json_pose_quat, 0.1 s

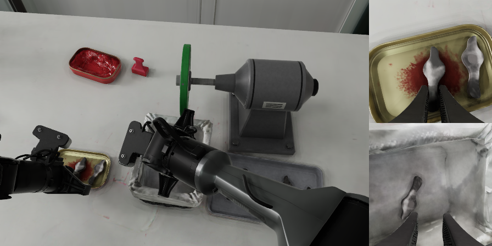R 322 8 89, 44 -1 -90, 88 -21 43, 23. L 279 238 15, 41 -19 -89, -28 -96 7, 11. Camera 1 -38 724, 53 6 -85, 10 -99 0
{"right": {"position": [0.322, 0.008, 0.089], "rotation": [0.145, 0.757, 0.613, 0.174], "gripper": 0.023}, "left": {"position": [0.279, 0.238, 0.015], "rotation": [0.068, 0.964, -0.131, 0.223], "gripper": 0.011}}

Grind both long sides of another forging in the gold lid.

{"right": {"position": [0.321, 0.003, 0.114], "rotation": [0.125, 0.754, 0.626, 0.153], "gripper": 0.024}, "left": {"position": [0.289, 0.235, 0.037], "rotation": [0.070, 0.956, -0.136, 0.249], "gripper": 0.000}}
